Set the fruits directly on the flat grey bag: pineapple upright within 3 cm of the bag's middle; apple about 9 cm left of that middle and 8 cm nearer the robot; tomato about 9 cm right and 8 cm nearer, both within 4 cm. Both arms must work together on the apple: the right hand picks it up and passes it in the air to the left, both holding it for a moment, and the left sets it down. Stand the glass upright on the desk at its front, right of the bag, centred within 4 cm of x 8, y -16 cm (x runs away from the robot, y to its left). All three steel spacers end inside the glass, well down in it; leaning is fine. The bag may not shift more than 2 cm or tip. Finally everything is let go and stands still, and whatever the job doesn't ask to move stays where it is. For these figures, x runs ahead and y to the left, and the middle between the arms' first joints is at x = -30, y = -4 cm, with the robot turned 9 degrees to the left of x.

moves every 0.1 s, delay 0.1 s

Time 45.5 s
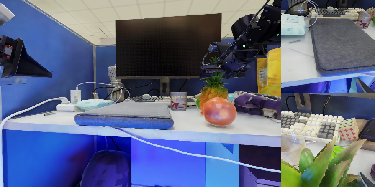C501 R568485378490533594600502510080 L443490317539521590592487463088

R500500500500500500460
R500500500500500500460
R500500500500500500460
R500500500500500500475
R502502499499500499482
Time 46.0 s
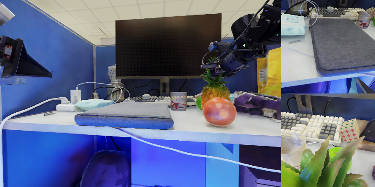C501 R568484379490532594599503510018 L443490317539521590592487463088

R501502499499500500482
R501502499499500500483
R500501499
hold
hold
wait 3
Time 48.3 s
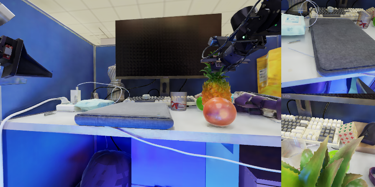C501 R568479379491534594600502509017 L443490317539521590592487463088

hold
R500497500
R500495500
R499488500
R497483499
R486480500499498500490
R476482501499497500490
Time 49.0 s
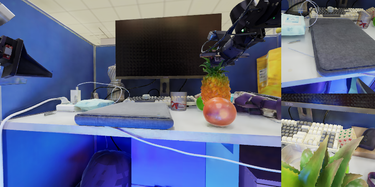C501 R567473379490532594600502510017 L443490317539521590592487463088

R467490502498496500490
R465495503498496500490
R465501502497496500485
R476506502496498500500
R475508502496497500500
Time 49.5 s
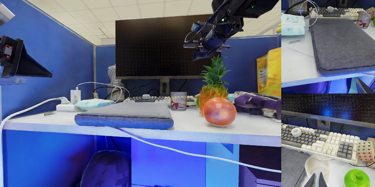C501 R551465381483530594598501518000 L443490317539521590592487463088

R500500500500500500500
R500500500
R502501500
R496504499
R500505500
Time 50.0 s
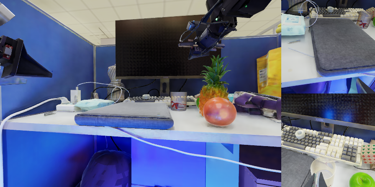C501 R548464382483529594598501518000 L443490317539521590592487463088

R501505500
R501505500
R501504496498500500540
R502503493498500500540
R506502479498500500540
R509501467498500500540
R510500463498500500540
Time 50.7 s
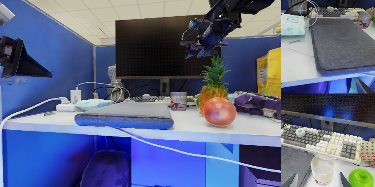C501 R549464377483530594598501517051 L443490317539521590592487463088

R511504464498500500528
R513509464497500500512
R513511464497500499500
R509510474497500499500
R511514476497500500500
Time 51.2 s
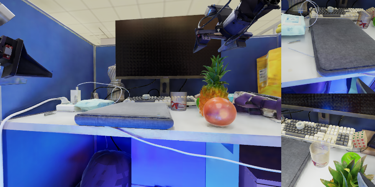C501 R555463360485530594599501516086 L443490317539521590592487463088

R515519472496500500500
R516520470496501500500
R510514480497500500500
R509517487497499500500
R510520490497499500500
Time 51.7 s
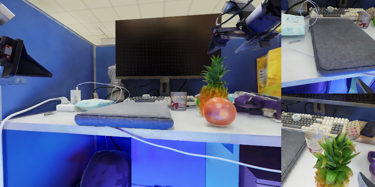C501 R562468349486532594599502514086 L443490317539521590592487463088

R507517492
R505513497
R504512500
R504513501
R503511501
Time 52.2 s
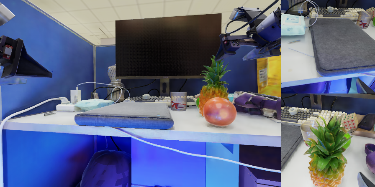C501 R566474347487533593599503513086 L443490317539521590592487463088

R501507500
R500507502
R500508504
R500510504
R500509504
